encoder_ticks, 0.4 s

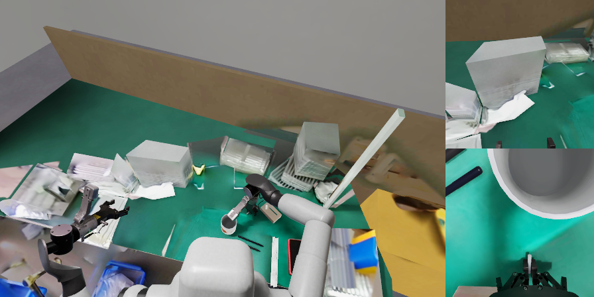R joints 83 24 -115 -68 6 2 62, 471 -146 17, -1 -1 -100, 75 67 -2, 4. L joints 22 41 -56 -118 -11 59 -72, 358 429 283, 75 -32 -58, -37 -93 3, 71. Camera -59 -8 1217, 62 1 -78, 3 -100 1
2987,2327,744,1279,2115,2066,2754,4,2301,2510,1413,702,1918,2716,1233,71

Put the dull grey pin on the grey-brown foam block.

3029,2345,742,1241,2136,2075,2771,0,2301,2510,1413,702,1918,2716,1233,71
